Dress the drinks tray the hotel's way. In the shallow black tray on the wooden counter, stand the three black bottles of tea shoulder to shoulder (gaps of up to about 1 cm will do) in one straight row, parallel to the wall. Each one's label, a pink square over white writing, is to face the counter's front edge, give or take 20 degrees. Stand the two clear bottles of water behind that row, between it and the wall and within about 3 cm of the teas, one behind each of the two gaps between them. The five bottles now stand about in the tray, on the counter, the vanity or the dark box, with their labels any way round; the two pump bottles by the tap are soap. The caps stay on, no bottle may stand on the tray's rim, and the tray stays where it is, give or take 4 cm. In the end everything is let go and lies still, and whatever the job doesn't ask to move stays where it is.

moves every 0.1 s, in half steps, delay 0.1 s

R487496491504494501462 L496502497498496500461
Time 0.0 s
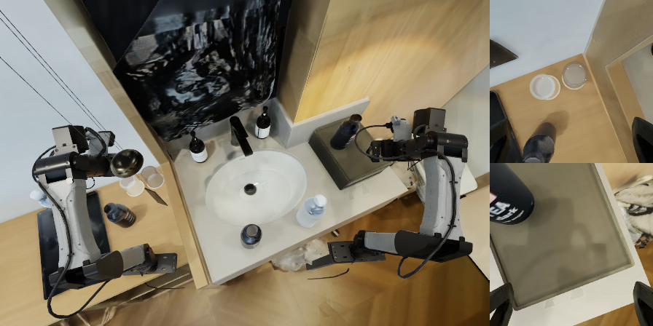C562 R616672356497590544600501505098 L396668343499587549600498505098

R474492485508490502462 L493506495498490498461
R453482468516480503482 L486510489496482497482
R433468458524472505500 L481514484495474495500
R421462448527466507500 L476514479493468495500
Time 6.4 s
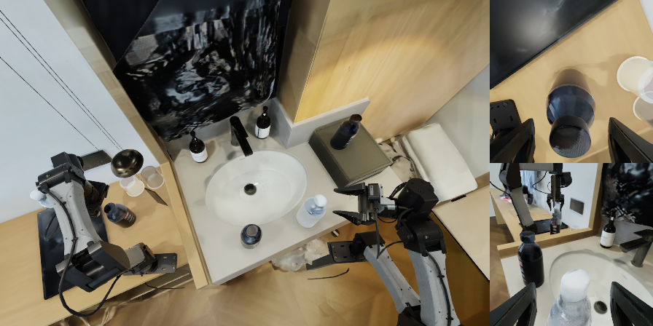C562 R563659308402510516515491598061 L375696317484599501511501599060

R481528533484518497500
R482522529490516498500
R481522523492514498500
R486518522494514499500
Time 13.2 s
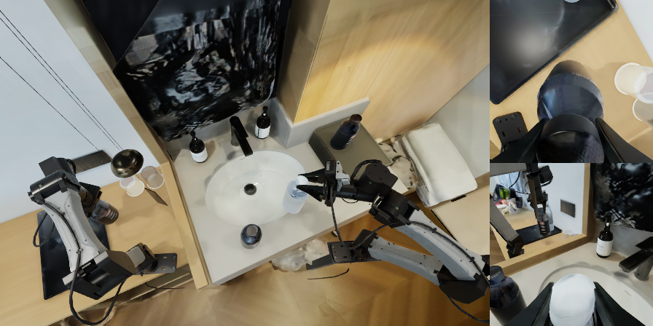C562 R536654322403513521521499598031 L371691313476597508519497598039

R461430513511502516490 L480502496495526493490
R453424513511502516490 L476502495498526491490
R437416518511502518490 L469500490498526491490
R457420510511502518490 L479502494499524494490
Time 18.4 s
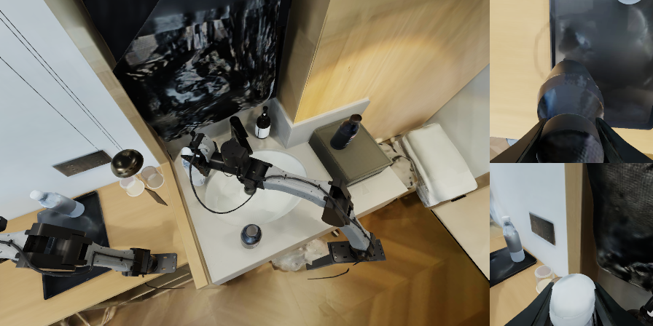C562 R450667353406510533533499594031 L321694278487599511588506547039

R498514491497498495490 L506520511512502492490
R498514489497498495490 L504514513509502494490
R498514491 L502504511507502497490
R498514491 L500500508
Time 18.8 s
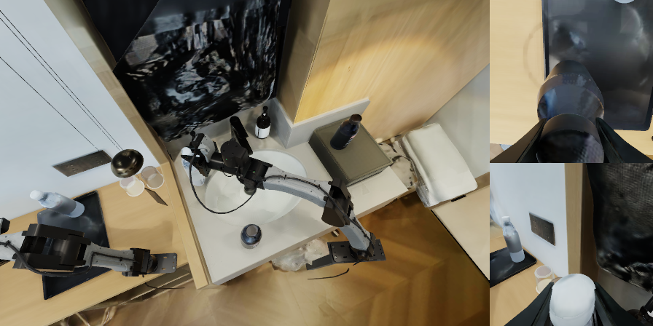C562 R450667353406510533533499594031 L322697278491599514588502547039

R498514491 L501500506
R498514491 L501500506
R498514491 L501500506
R497514493 L501500506
R499514494 L501500506
R499512494 L501500506
R499512494 L501500504
R499512494
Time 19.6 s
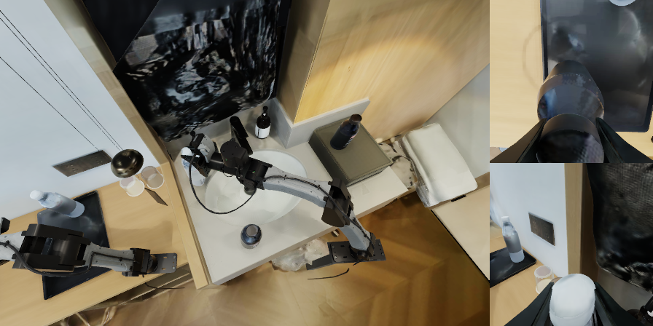C562 R450667353406510533533499594031 L322697279491598515588501547039

R499512494
R499512494
R499512494 L497514495
R499510494 L487542485
R499510494 L483556482
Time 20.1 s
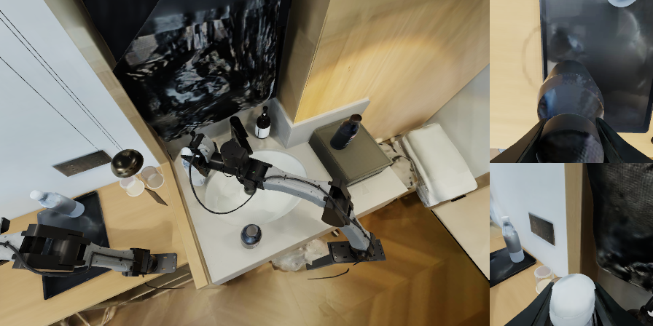C562 R450667353406510533534499594031 L322698279491598516588501547039

R499510494 L491542486
R497510493 L501520494
R497510495 L502504498
R497508495 L502504498
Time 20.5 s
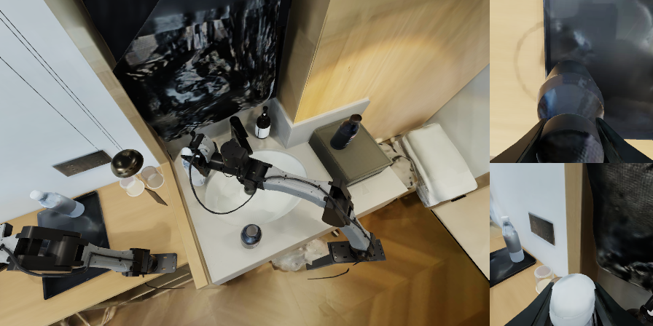C562 R450667353406510534534499594031 L320704277491598516588500547039

R497508495 L502504498
R497510495 L502504498
R497508495 L502504498
R497508495 L502504498
R497510495 L502504500
R497508495
R497510495
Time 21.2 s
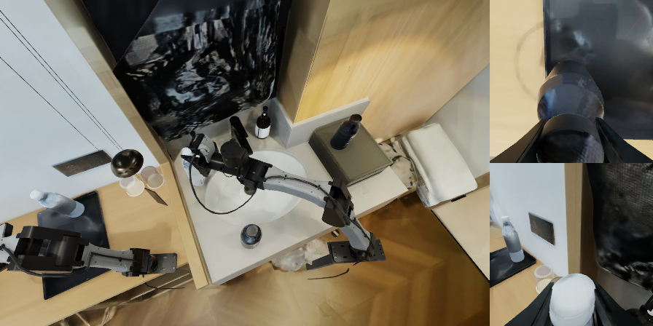C562 R450667353406510534534500594031 L320704277491598516588500547039

R497510495
R497510495
R497510495
R497508495498498498531 L502502498500500498522
R497508495498498498531 L502502498500500498522
R497506495500498498524 L500502500500500498519
R500470510506502509500
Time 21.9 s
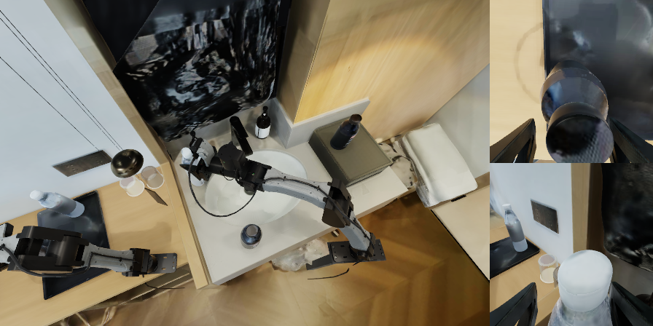C562 R449672350407517531532501595060 L320704277491598517588500547059

R501470515506502509500
R501470515506502509500
R501470515506502509500
R501470515506502509500
R512462512506502509500 L500484498
R521454508506502509500 L503466496
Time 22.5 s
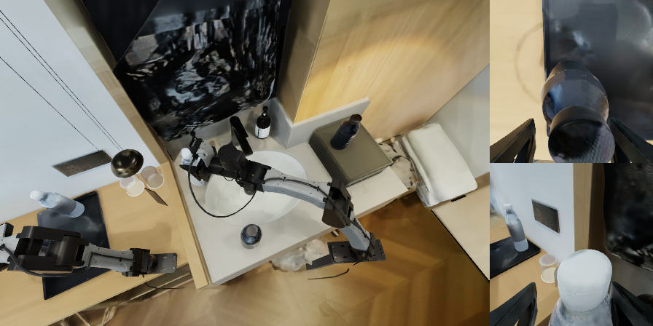C562 R449672350406516531532501595060 L320704277491598517588500547059

R538446501505502505500 L514448513504506501500
R554430496505500505500 L527442530506512501500
R552422496507500507500 L528454532508514502500
R556414493508498510500 L534454545509518506500
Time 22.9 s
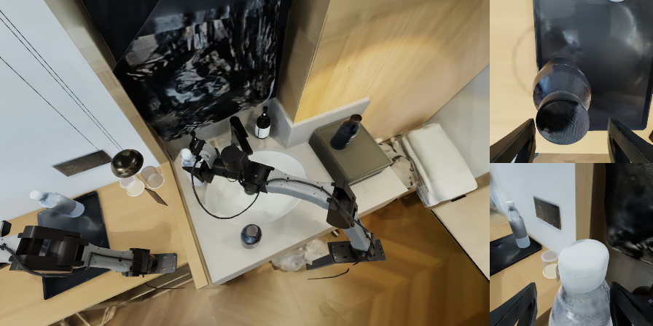C562 R452672348406518530531501595060 L324699278495598519589496545059

R562414488509494508500 L548454558513522509500
R568414485509490506500 L563450571515524507500
R553416492511494508500 L552464555511518504500
R548424493513492509500 L551476553512518500500
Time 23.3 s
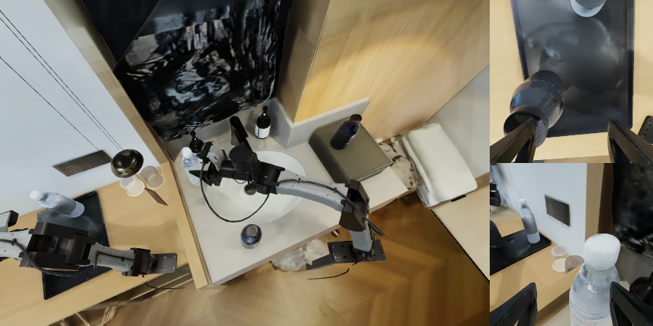C562 R459668343405520524525503597060 L330693286495597524593496536059

R548440493513488507500 L559484554513520496500
R553450488512484502500 L573482565515524497500
R545446499511490504500 L554478547512518502500
R547438497513488507500 L556476548514518503500
